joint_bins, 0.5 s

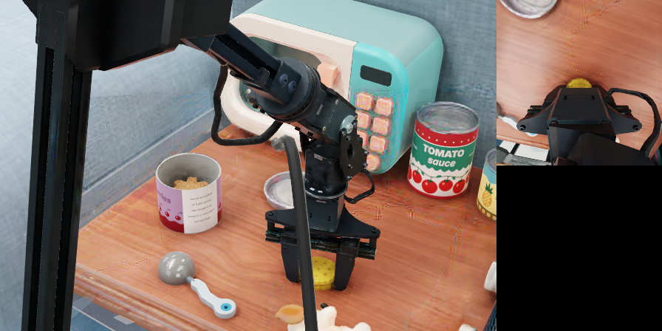R joints -2 14 27 2 47 -24, 302 -8 12, 1 0 -100, 36 -93 0, 33. Camera -163 -275 495, 66 49 -57, 60 -80 0

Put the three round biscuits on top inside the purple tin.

157 104 112 127 168 139 149
